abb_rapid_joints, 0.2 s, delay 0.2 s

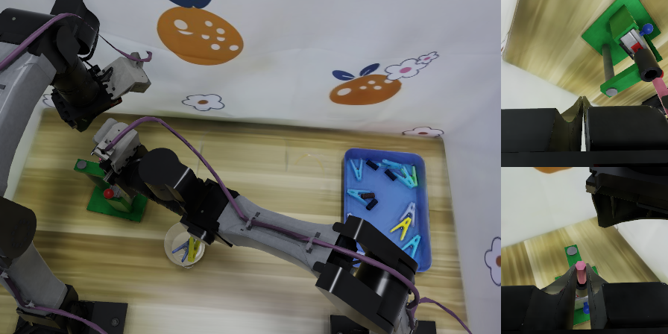R joints 64 114 81 26 0 0, 267 231 211, 43 89 -13, 90 -44 0, 11. L joints -8 109 112 -89 -1 47, 340 288 201, 6 0 -100, -82 -57 -5, 0. Camera 8 -34 862, 37 1 -93, 5 -100 1
T_ROB_R: MoveAbsJ [63.8,114.5,80.6,26.4,-0.4,-0.3], vmax, fine, tool0;
T_ROB_R: g_MoveTo 10.9;
T_ROB_L: MoveAbsJ [-8.2,108.9,111.8,-89.1,-0.6,47.1], vmax, fine, tool0;
T_ROB_L: g_MoveTo 0.0;

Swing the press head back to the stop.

T_ROB_R: MoveAbsJ [63.7,115.9,80.7,26.3,-0.5,-0.1], vmax, fine, tool0;
T_ROB_R: g_MoveTo 0.0;
